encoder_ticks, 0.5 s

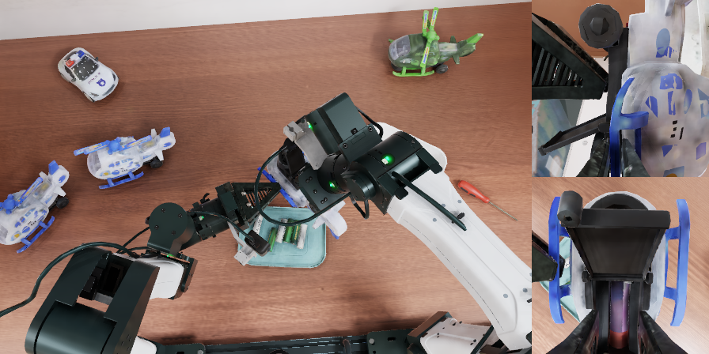R joints 30 86 78 -61 -6 -4, 282 -58 206, 25 27 -93, 60 -80 -7, 23. L joints -21 98 17 85 48 88, 275 8 183, 36 -93 4, 3 -3 -100, 6. Camera 54 33 900, 32 -2 -95, -6 -100 0
2390,3022,2935,1356,1975,2004,23,1805,3166,2246,3010,2588,3053,6

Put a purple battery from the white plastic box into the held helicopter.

2358,3014,2984,1296,1960,1983,23,1805,3167,2246,3010,2585,3053,0
